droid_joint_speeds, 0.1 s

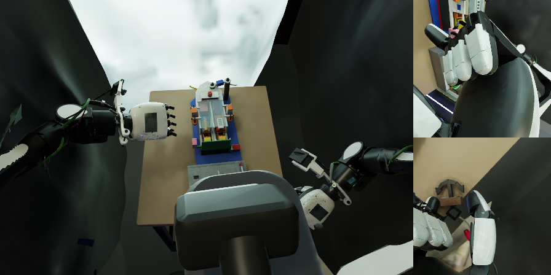R joints -61 -48 62 -99 78 -81, 231 -202 14, 0 0 -100, 77 -63 0, 48, tips 42 110 68, 46 37 74, 22 75 5, 35 74 -9, 46 75 -28. L joints 23 -44 62 90 -48 25, 432 170 125, -3 -4 -100, 7 -100 4, 26, tips 39 -99 72, 39 -47 74, 22 -73 14, 35 -74 -2, 50 -73 -16. Camera 22 43 765, 51 -3 -86, -4 -100 1

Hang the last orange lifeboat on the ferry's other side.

[0.03, -0.01, 0.01, -0.01, 0.04, 0.02, 0.91, 0.005, -0.041, -0.006, 0.000, 0.035, -0.008, 0.000, 0.000, 0.000, 0.000, 0.000, 0.000, 0.000, 0.000, 0.000, 0.00, 0.00, 0.00, 0.00, 0.00, 0.00, 0.66, 0.000, 0.000, 0.000, 0.000, 0.000, 0.000, 0.000, 0.000, 0.000, 0.000, 0.000, 0.000, 0.000, 0.000, 0.000]
